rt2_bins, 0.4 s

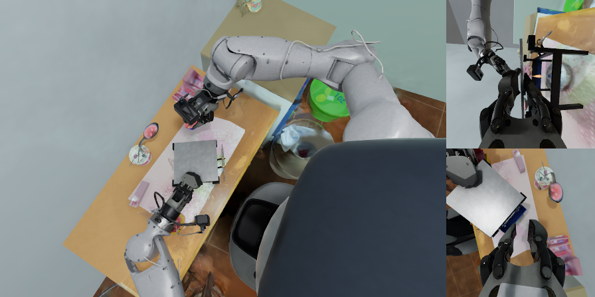R 428 -196 258, 25 66 -71, 94 -35 0, 24. L 343 -49 231, -16 -98 -10, -11 11 -99, 5. Camera 228 -7 972, 10 -22 -97, -90 -43 0

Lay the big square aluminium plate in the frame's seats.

0 128 128 128 128 128 128 205 131 130 125 129 127 128 255
